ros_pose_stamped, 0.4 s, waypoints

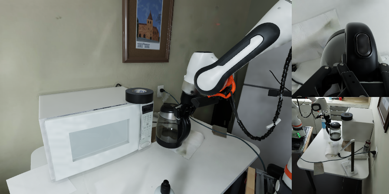R 437 -92 227, 18 -6 -98, 38 93 1, 41. Camera 191 545 551, 58 -76 -30, -79 -61 4
pose: {position: {x: 0.4365, y: -0.0919, z: 0.2269}, orientation: {x: 0.193, y: 0.977, z: -0.012, w: 0.092}}
gripper: {position: 0.0413}

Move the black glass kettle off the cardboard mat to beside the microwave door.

pose: {position: {x: 0.4481, y: 0.0705, z: 0.2337}, orientation: {x: 0.218, y: 0.971, z: -0.022, w: 0.097}}
gripper: {position: 0.0007}
